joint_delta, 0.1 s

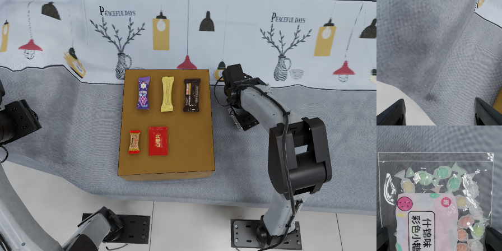R joints 16 116 78 -48 20 78, 387 -182 14, 16 -30 -94, -89 -46 0, 80. L joints 38 74 92 -78 4 6, 232 397 290, 43 26 -87, 51 -86 -1, 60. Camera 52 8 806, 34 1 -94, 4 -100 0

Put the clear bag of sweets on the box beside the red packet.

R503468559407493490498 L500500500500500500501
